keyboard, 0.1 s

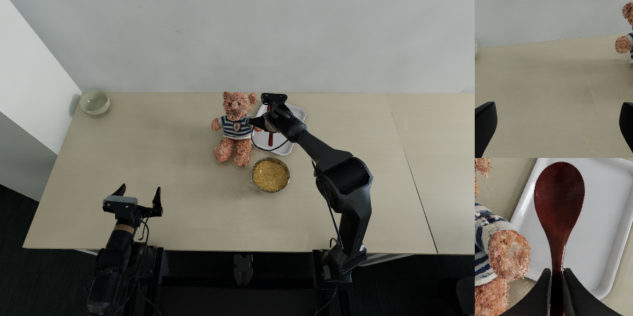R 112 770 540, 4 88 48, 100 1 -10, 9. L -305 739 283, 4 31 95, 99 10 -7, 100. Camera 920, -1 88 47, 100 2 0

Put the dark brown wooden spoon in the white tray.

R> d7 f14 w16 e1 x9
